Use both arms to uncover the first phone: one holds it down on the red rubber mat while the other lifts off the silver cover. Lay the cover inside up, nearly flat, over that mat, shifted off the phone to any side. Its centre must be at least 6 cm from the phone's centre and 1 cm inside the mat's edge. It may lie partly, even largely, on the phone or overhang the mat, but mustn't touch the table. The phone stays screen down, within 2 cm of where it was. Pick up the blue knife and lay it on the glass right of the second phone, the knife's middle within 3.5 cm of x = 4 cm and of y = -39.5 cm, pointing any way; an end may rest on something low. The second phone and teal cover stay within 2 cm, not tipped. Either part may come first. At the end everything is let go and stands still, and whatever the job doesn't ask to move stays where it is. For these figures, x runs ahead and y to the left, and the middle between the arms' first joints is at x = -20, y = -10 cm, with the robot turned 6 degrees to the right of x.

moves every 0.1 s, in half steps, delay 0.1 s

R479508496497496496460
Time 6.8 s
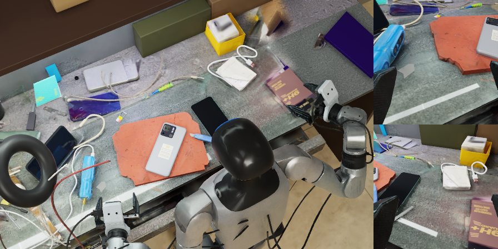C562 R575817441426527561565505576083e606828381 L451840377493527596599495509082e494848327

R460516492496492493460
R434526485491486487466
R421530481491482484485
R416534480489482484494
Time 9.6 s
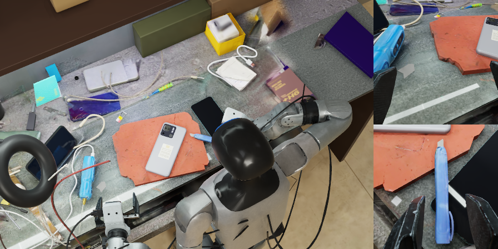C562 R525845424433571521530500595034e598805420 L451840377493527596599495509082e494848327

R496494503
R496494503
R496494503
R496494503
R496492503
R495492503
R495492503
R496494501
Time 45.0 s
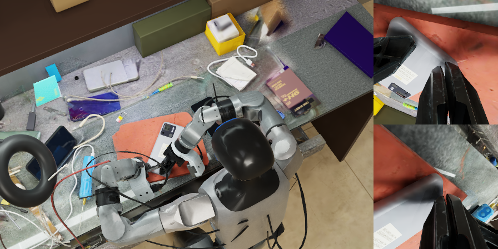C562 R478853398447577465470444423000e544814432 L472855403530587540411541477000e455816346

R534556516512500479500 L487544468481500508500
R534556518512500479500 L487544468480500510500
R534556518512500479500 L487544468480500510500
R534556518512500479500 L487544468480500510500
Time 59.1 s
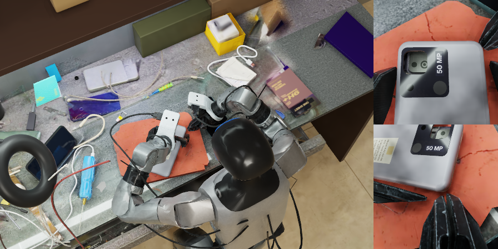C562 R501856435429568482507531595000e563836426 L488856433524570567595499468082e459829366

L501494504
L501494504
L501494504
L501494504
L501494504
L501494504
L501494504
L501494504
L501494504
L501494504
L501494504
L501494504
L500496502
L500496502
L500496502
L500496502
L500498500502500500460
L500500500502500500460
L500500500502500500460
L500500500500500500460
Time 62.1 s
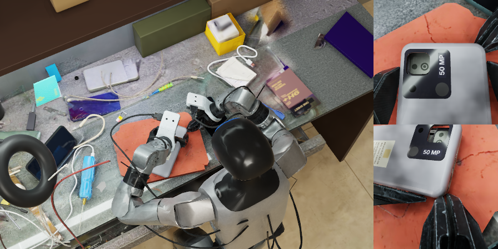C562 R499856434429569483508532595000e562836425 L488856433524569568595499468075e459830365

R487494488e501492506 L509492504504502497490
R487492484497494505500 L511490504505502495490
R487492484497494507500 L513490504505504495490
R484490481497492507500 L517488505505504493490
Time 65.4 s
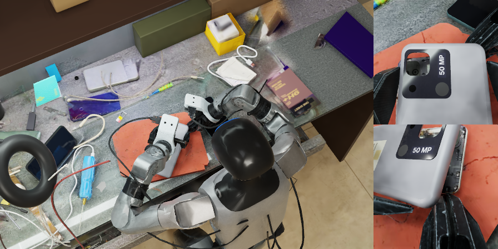C562 R498856434429569483507531595000e565832428 L490850432529557577594497467075e459831358

R489490484495494505500 L507490505
R488490482497494505500 L507490503
R489490484497494505500 L507492503
R489490484497494505500 L507492503
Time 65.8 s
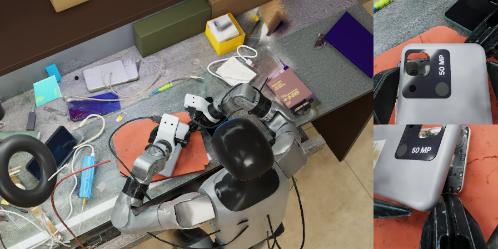C562 R498856434430569482507531595000e566831429 L490850433530556577594497466075e459831358

R489490484495494505500 L507492503
R489490484495494505500 L507492503
R489490484497494505500 L507492503
R489490484497494505500 L507492503
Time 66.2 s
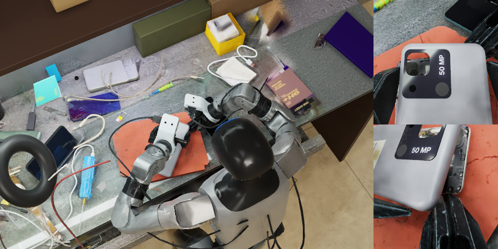C562 R498856434430569482507531595000e566831429 L490850433530556577594497466075e459831358

R489490484497494505500 L507492503
R491492484497494505500 L502488502507500496490
R491492485497494505500 L500486500509500496490
R494494489497496505500 L496486499510500498490
R496494493 L495490497508500500490
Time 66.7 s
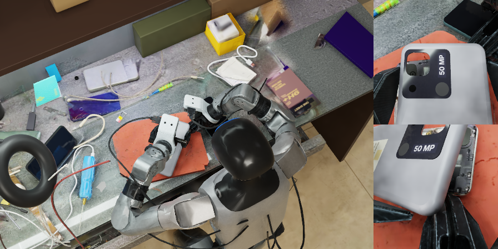C562 R498856432430568480505532594000e565831429 L491848433531553579594496466075e459832357

R498496498500500502500 L491490498510498500490
R498496500e507486507 L489488498510496500490
R500498502e508484509 L489488496508496500490
R500498500500500500500 L487488496509498502490
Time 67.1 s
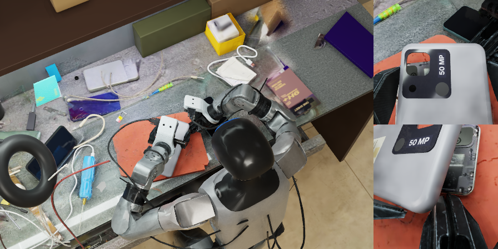C562 R498856432429568480505532595000e566830429 L490847432531548582594496466075e459832354

L489492498507498503490
R498500500 L487492498509498502490
R500500502500500498500 L489492498508496500490
R500502502 L487490496509496502490
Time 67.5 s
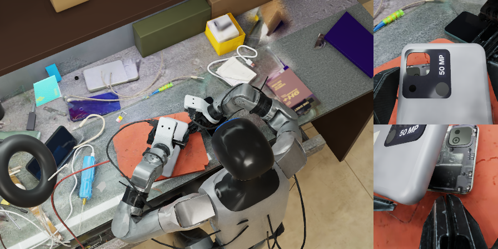C562 R498856432429568481505532595000e567829430 L489845432531545584594497467075e460832352

R503502504502502498500 L487488498509496502490
R503502504 L489492498507498503490
R503502504e505490505 L492496500
R503502504e505490505 L494498499
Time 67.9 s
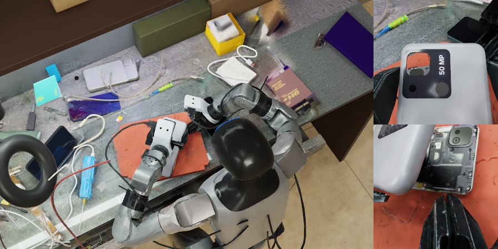C562 R498856432429568481505532595000e567829430 L488844431530541586595498468075e460833350

L494500499
L494500499
L494500499
L494500499
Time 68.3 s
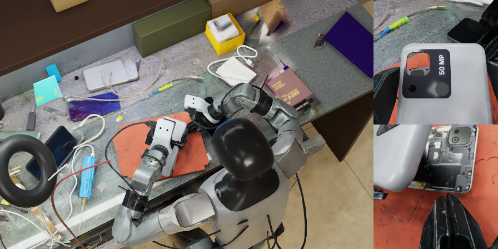C562 R498856432429568481505532595000e568828431 L488844432530541586595498468075e460832350

L494502499
L494500499
L494502499
L494502499
L494500499
L494500499
L494502499
L494502499
L494502499
L494502499
L494502499
L496502499
L496502499
L496500499
L496500499
L496502499
L496502499
L496502499
L496502499
R506490501500500498507 L494490499504498499507
R515478501 L492478500508498498500
R523472502 L491470504514500497500
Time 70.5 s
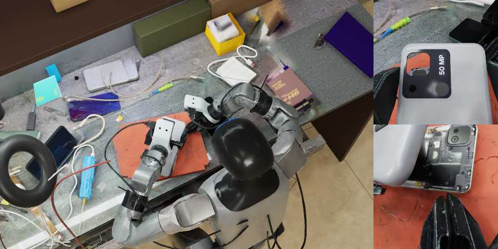C562 R499856433431570482506531595000e568827431 L487843432530540587595499468075e460832349

R523468502499496506500 L491472506515500495500
R520468498498494509500 L487474509515500495500
R520470498498496509500 L484474511517498495500
R516472497498496509500e529478502 L486478511515498495500
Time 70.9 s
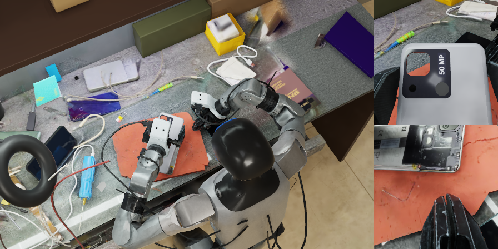C562 R505854435432571482508531595000e572825431 L486838432531531590595499468076e460833348

R518472496498496509500e531476502 L484482511515498495500
R518474496498496509500 L482482512518500496500
R517472493498494509500 L480484514517500495500
R520474498497496507500 L478484514519498494500
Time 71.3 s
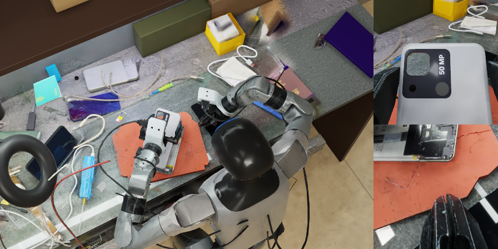C562 R509852436432571482508531595000e577821431 L484835434532521592594499467076e462834347

R516472499500496508500 L482486514515498495500
R516474501498496509500 L482486514516498497500
R518474500498496509500 L482484514518500496500
R521472504500498508500 L483482516519500494500
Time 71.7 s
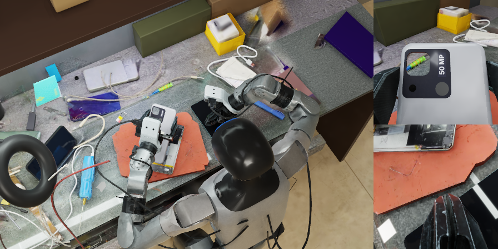C562 R514849436432571481507532594000e581819431 L481832437532511594595499468076e463837347

R522474506502498508500 L483484516517500495500
R518474507502498508500 L484488513515500495500
R518474507504498507500 L487486515515500495500
R520476510503498505500 L487484517515502495500
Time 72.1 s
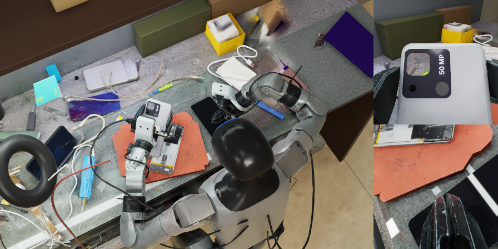C562 R519847437431570480506534594000e585816429 L478829440532499595595499468076e465840349

R525476511505498505500 L487482519517502495500
R525476513505498505500 L487482517517500495500
R521478512505500505500 L489486515515500495500
R508482509505500505500 L491486514514502497500
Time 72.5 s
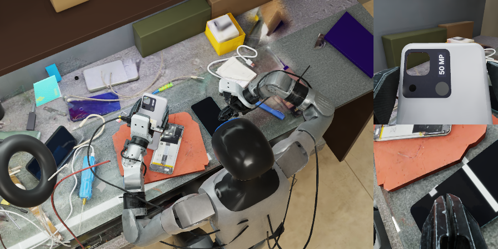C562 R524844438431570479506534594000e589813428 L475826443532489594595499468076e466842353

R501488506505498505500 L491484516514502497500
R499490504505498505500 L493484516513502495500
R499492506505498505500 L495488513511502496500
R499492506 L495488513511502496500
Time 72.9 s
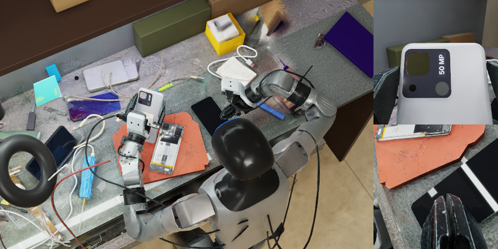C562 R525844438431569479506534594000e590813427 L472823445531480593595499468076e468843356

R498492509505500503500 L496488511510502498500
R497492507 L498488511510502498500
R499492506 L500490508508502498500
R499492506 L502494510507502496500
